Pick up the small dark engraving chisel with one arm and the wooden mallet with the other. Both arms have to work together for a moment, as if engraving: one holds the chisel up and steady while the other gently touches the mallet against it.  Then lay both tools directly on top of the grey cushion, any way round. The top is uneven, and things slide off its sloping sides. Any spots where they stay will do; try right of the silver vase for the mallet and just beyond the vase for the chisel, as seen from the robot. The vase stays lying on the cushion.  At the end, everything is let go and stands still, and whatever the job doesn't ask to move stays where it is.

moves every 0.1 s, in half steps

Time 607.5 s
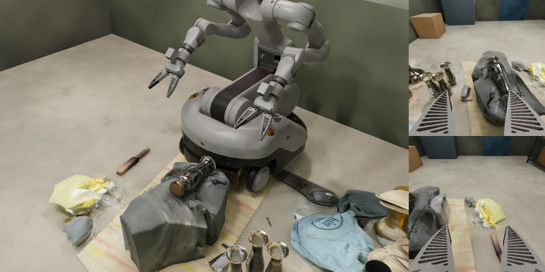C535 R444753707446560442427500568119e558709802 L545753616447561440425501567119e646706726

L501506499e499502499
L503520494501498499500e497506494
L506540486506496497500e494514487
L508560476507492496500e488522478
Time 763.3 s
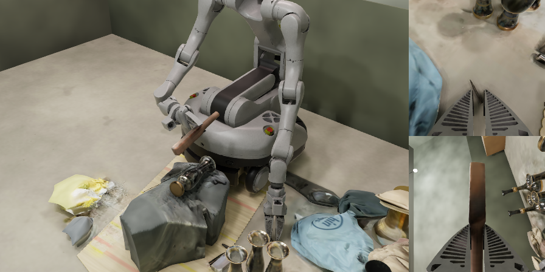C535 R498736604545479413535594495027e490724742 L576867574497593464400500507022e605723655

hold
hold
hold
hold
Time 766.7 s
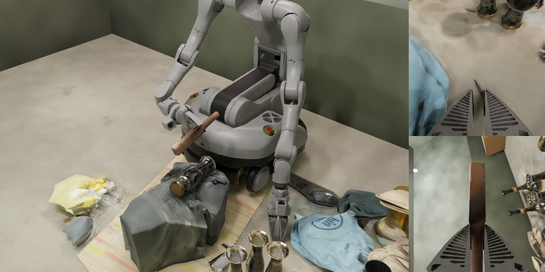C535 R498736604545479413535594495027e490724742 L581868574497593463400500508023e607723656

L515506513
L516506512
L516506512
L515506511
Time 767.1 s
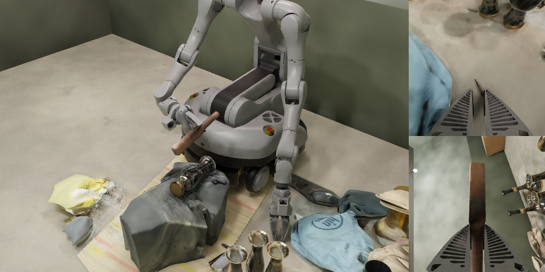C535 R498736604545479413535594495027e490724742 L582868574497593463400500508023e608723656

L514506512
L511506512
L509506513
L508506512
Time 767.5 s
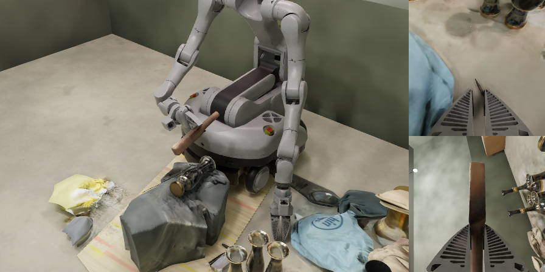C535 R498736604545479413535594495027e490724742 L583868574497593463400500508023e609723657

L506506513
L505506512
L505506512
L504504510
L504504510
L504504510
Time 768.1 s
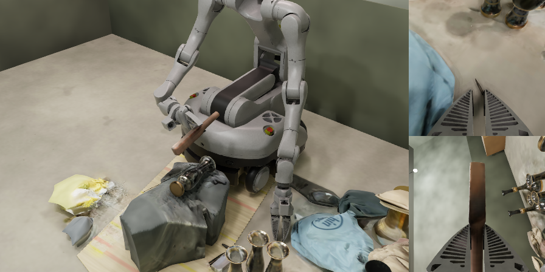C535 R498736604545479413535594495027e490724742 L584868574497593463400500508023e609723657

L502504509
L504504507
L504504507
L504504507
L504504507
L503504506
L503504506
L503504506
L503504506
L503504506
L503504506
L503504506
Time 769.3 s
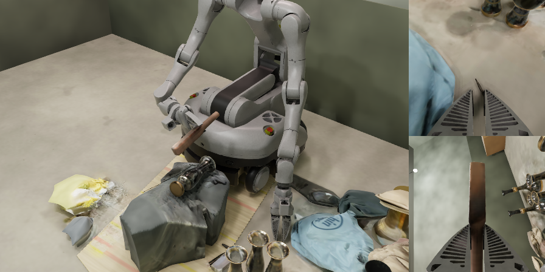C535 R498736604545479413535594495027e490724742 L584868575497593463400500508023e609723657

L503504506
L500500500
L500500500
hold
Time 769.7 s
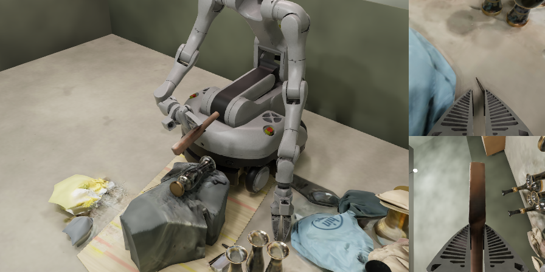C535 R498736604545479413535594495027e490724742 L584868575497593464400500508023e609723657

L497498497
L497498497
L497494497
L497492497
L499490499
L500490500
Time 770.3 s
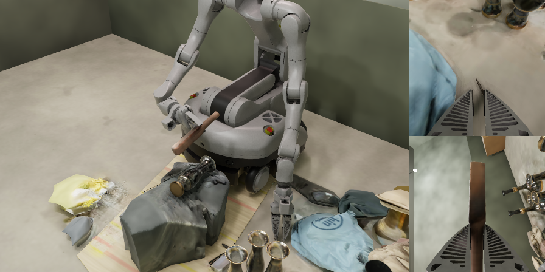C535 R498736604545479413535594495027e490724742 L584866575497593464400500508023e610724659

L497492500500492500491
L493496501500482500491
L486498499499484501500
L479496495499484501500
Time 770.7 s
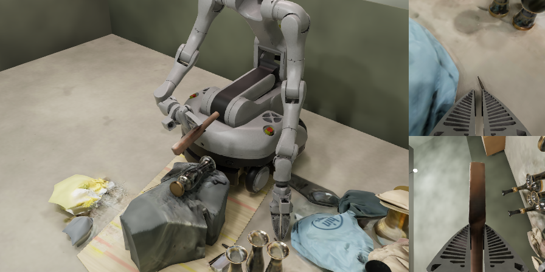C535 R498736604545479413535594495027e490724742 L585866576502594465400501498014e608725660

L483496494499480501500
L483496494497484503500
L483498494499484501500
L486498494499480501500
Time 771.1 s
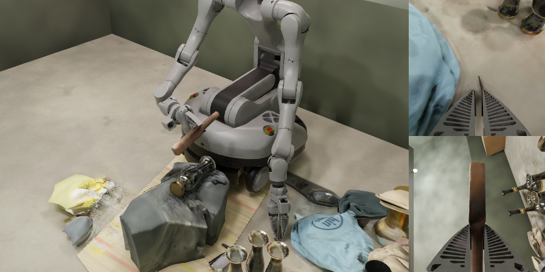C535 R498736604545479413535594495027e490724742 L583866576506594465401501485014e604725660

L482496492499482501500
L485498492499484501500
L485500492499482501500
L485500492499482501500
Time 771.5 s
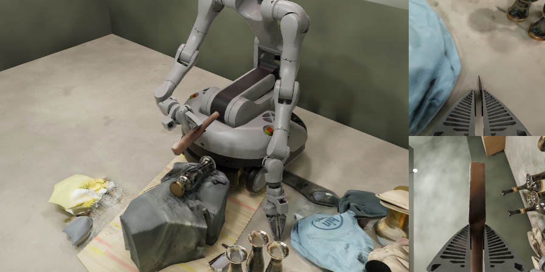C535 R498736604545479413535594495027e490724742 L582867576511594466404501473014e600725659

L486498491497490503500
L491496490
L496496493
L497498494
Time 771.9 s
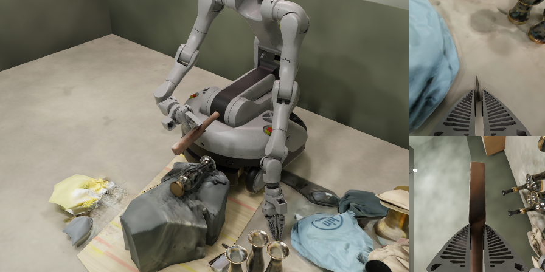C535 R498736604545479413535594495027e490724742 L581866576511593466405500470014e599725658

L497498497
L497498497
L499500496
hold
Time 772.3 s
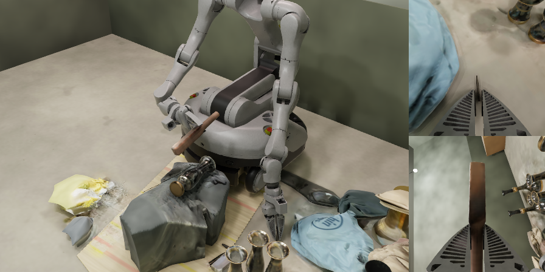C535 R498736604545479413535594495027e490724742 L581867576511593466405500470014e599725658

L499498496
L497496494
hold
hold
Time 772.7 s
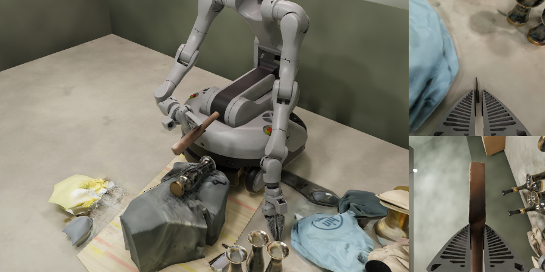C535 R498736604545479413535594495027e490724742 L581866575511593465405500470014e599725658

hold
L500502506503500500500
L500502508504498499500
L501502507
L499502501
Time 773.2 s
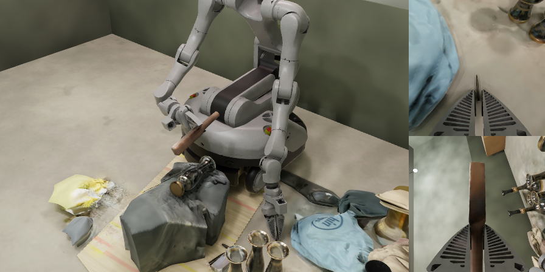C535 R498736604545479413535594495027e490724742 L580867576511594467405501469014e598724657

hold
L502500496
L503500494
L502502496
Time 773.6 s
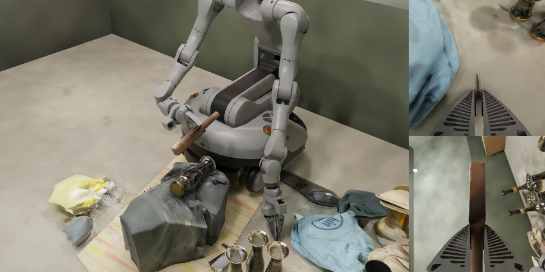C535 R498736604545479413535594495027e490724742 L581867577511594468405501469014e598724656

L500502497
hold
L502502496
L502502496
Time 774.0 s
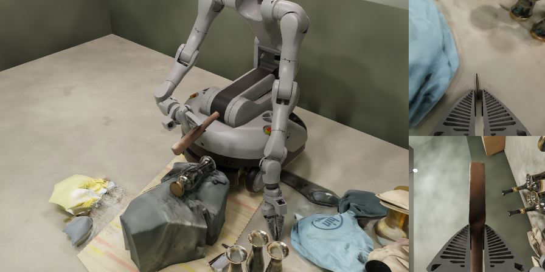C535 R498736604545479413535594495027e490724742 L580868577511594468405500468014e598723655

L502502496
L502502496
hold
L503500497
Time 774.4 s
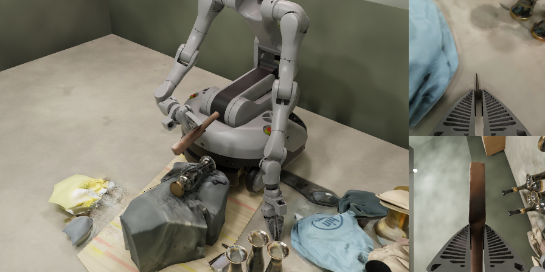C535 R498736604545479413535594495027e490724742 L580868576511594468405500468014e597723654

L503502497
hold
hold
hold
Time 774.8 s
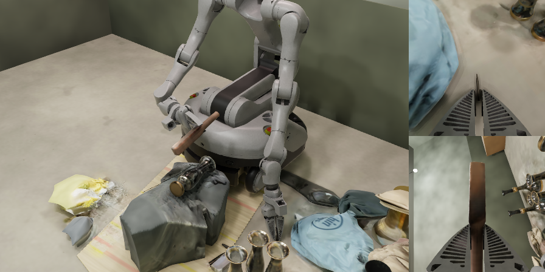C535 R498736604545479413535594495027e490724742 L581868576511594467405501469014e597722653

hold
hold
L500502500
hold
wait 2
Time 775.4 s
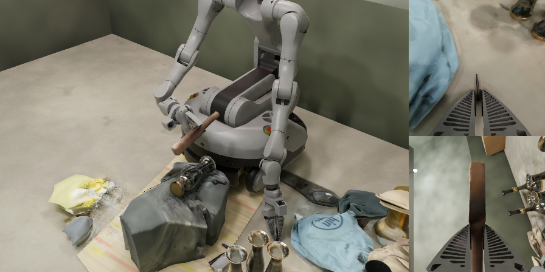C535 R498736604545479413535594495027e490724742 L581869576511594467405501469014e597722652

hold
L500502500
hold
hold
hold
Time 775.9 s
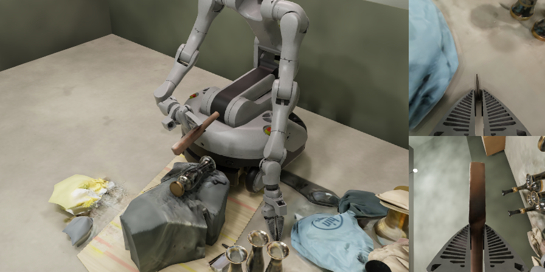C535 R498736604545479413535594495027e490724742 L581869576511594467405501469014e597722652

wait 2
L500500500500500500495
L500500500500500500495
L500500500500500500495
L500500500500500500495
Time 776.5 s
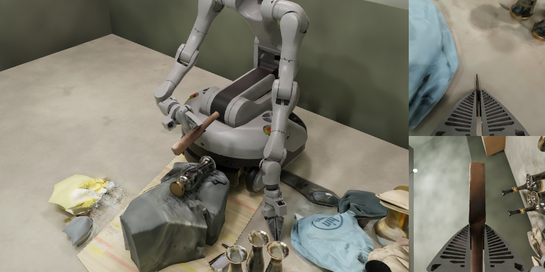C535 R498736604545479413535594495027e490724742 L581869576511594467405501469005e597722652

L500500500500500500495
hold
hold
L500500500500500500506
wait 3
L500500503
L500498503
L501502516
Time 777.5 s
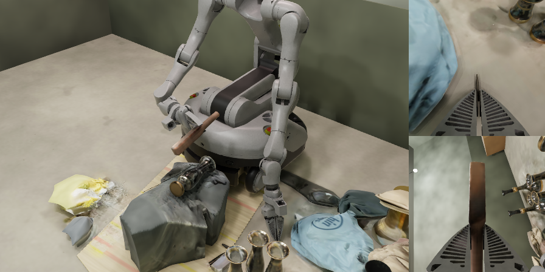C535 R498736604545479413535594495027e490724742 L580868575511593466405500469005e597722653

L501502518
L499504525
L500504530
L500506535
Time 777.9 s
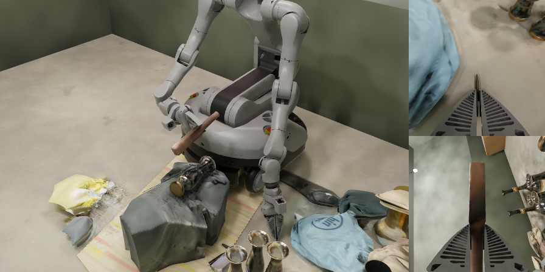C535 R498736604545479413535594495027e490724742 L580868578511593466405501469005e598725659

L498506537
L498506537
L498506537
L498504537
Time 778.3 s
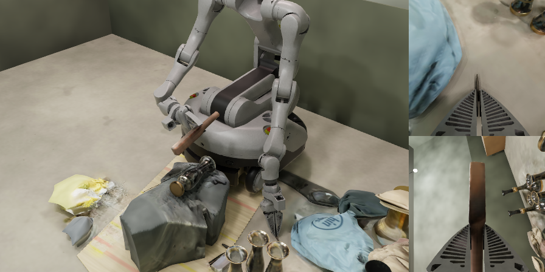C535 R498736604545479413535594495027e490724742 L580868583511593466405501469005e599728666

L498504537
L498504537
L500504538
L500504535
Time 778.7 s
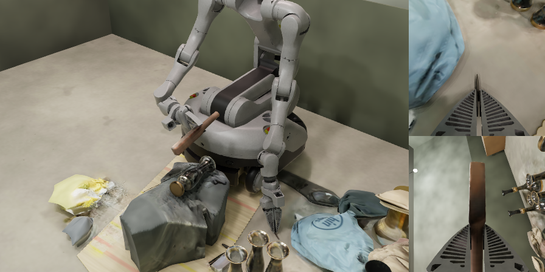C535 R498736604545479413535594495027e490724742 L580868588511593466405501469005e600730672

L498506534
L499504525
L499504523
L497502524
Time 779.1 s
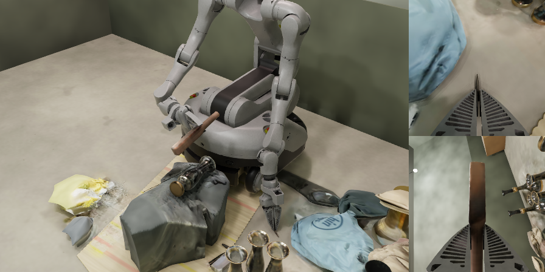C535 R498736604545479413535594495027e490724742 L580868591512593466405501469005e601730676

L497504527
L499504520
L501502518
L498502518
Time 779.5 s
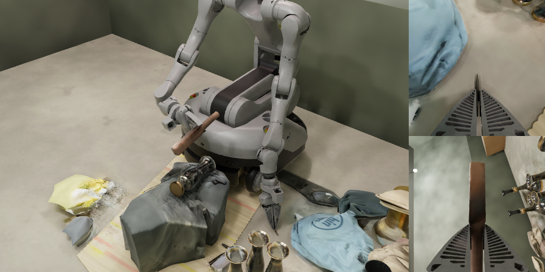C535 R498736604545479413535594495027e490724742 L580868594511593466405501469005e601731679

L498504521
L499502520
L501502516e514500506
L499504517e514500504
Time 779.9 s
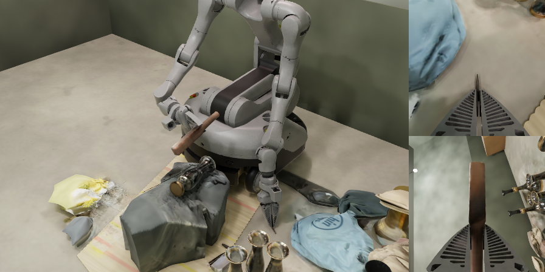C535 R498736604545479413535594495027e490724742 L578868597511594467405500470005e602731680

L511502512
L506500513
L501500513
L499502514
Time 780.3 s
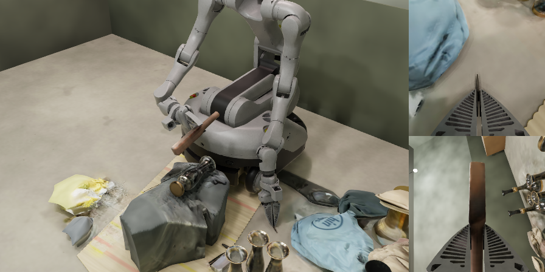C535 R498736604545479413535594495027e490724742 L580868598511594467405501470005e603731681

L499502511
L499500511
L501500513
L501502516
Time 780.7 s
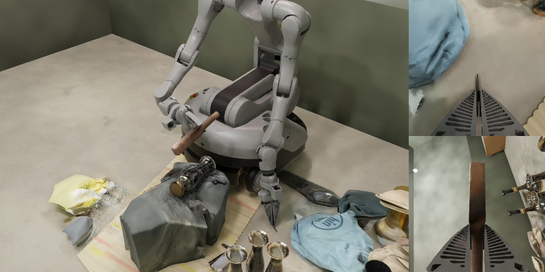C535 R498736604545479413535594495027e490724742 L580868599511594467405501470005e603731683

L501502513
L500502508e510500499
L500502506e509498498
L508502503
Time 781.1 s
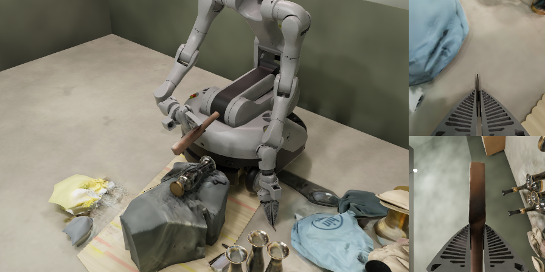C535 R498736604545479413535594495027e490724742 L579868600511594467405500470005e604731683

L506502503
L504500504
L501500504
hold
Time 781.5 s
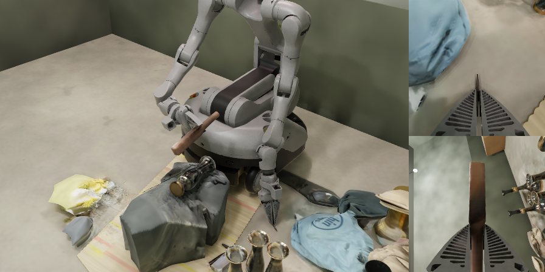C535 R498736604545479413535594495027e490724742 L580868600511594467405501469005e604731683

hold
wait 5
L501502499
L502502496
L502502496500500500514
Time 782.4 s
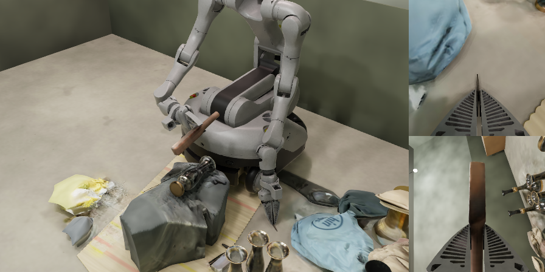C535 R498736604545479413535594495027e490724742 L580869601512594468405501469007e604731683

L499498493499500501509
L497498494499500501505
L500500500500500500500
L500500500
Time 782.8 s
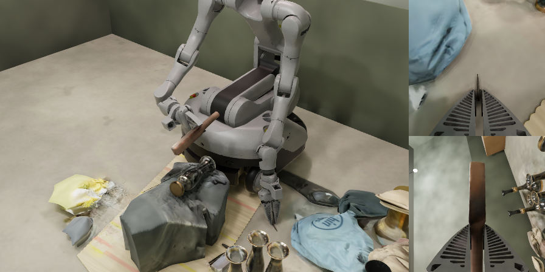C535 R498736604545479413535594495027e490724742 L580869601512594468405501469013e605731683

hold
hold
hold
L499496499
L499492499501500501500
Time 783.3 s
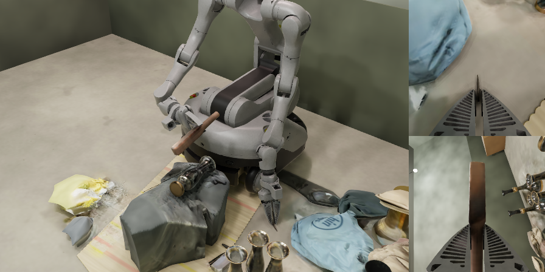C535 R498736604545479413535594495027e490724742 L580868601512594468405501469013e605731683

L499494499506500503500
L503498500511500503500
L503496494513498505500
L502496493513498505500
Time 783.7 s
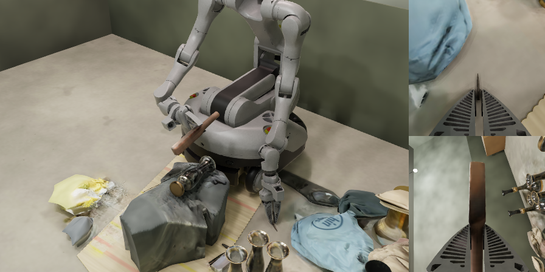C535 R498736604545479413535594495027e490724742 L580867601509596475405501468013e605731679

L500498494513500505500
L499498493513500505500
L500498492513500505500
L500498492513500505500
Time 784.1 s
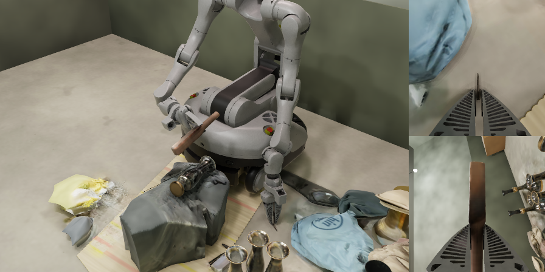C535 R498736604545479413535594495027e490724742 L580868601506599484405501468013e605729672

L500498492514498506500
L498498491514498506500
L496498490511500506500
L496500490511500506500
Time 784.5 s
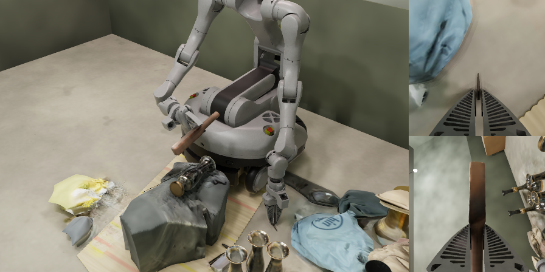C535 R498736604545479413535594495027e490724742 L580868601502600494406500467013e605726663

L498500491507498505500
L498496489
L497498494
hold
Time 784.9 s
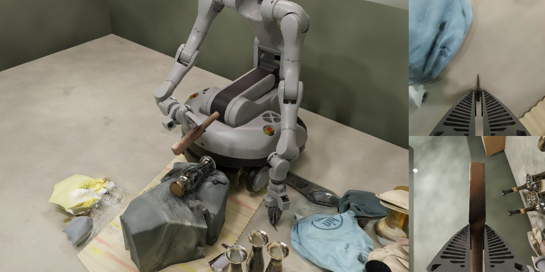C535 R498736604545479413535594495027e490724742 L580868600501600496406500466013e605725659

hold
L497498497
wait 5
L500502500
hold
L500502500
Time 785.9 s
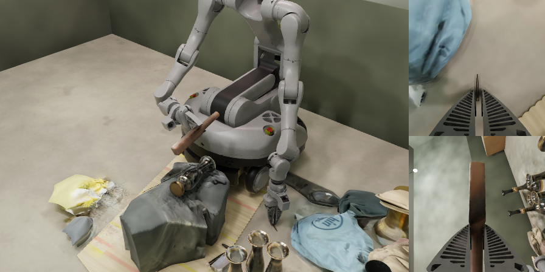C535 R498736604545479413535594495027e490724742 L580868600501600496406499466013e605725658

L500502497
L501504499
L501504499
L503504500
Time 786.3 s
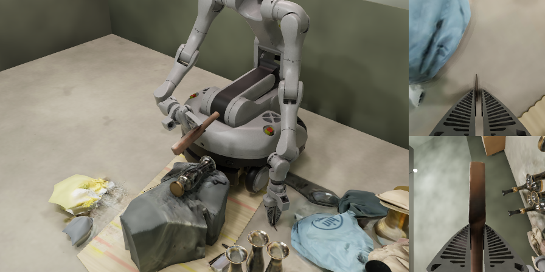C535 R498736604545479413535594495027e490724742 L579869600500600496406499466013e605724658

L504502499
L504502499
L504504499
L504504499
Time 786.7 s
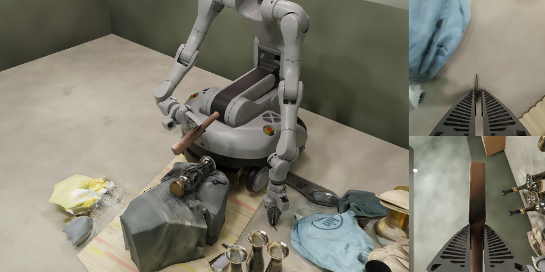C535 R498736604545479413535594495027e490724742 L580869600500600496406499466013e605724657

hold
hold
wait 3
L500502500
hold
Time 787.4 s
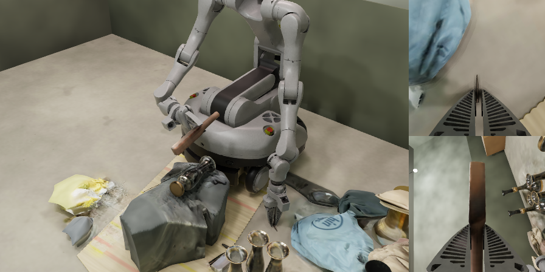C535 R498736604545479413535594495027e490724742 L580869600501600496406499466013e605724657

hold
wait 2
L500500500500500500495
L500500500500500500495
L500500500500500500495
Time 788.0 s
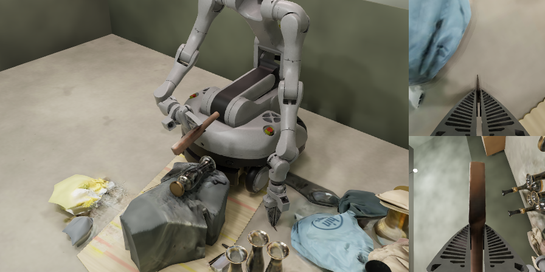C535 R498736604545479413535594495027e490724742 L580869600501600496406499466006e605724657

L500500500500500500495
hold
hold
L500500500500500500506
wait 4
L500500500500500500514
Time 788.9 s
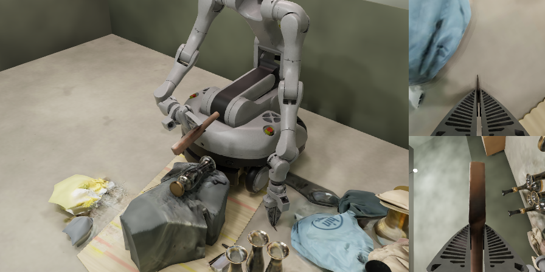C535 R498736604545479413535594495027e490724742 L580869600501600496406499466007e605724657

L500500500500500500508
hold
hold
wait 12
L500502500
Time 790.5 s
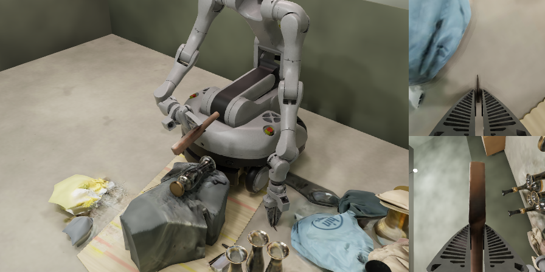C535 R498736604545479413535594495027e490724742 L580869600501600496406499466013e605724657

hold
hold
hold
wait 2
L501500499500500500495
